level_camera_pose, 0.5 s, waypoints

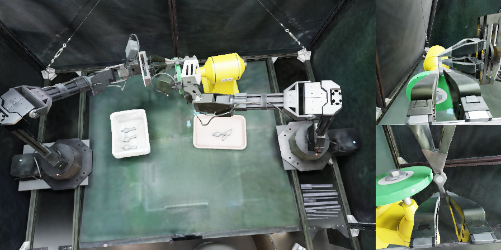R -17 794 512, -20 39 90, 3 -91 40, 12. L -69 796 507, 97 2 23, 22 -30 -93, 8. Camera 1044, -1 95 32, 100 1 0
R496698378480539590503409540012 L483699377597502523522470407008

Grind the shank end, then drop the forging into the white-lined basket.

R495701378480537591503407538000 L483701377597502523523470407000
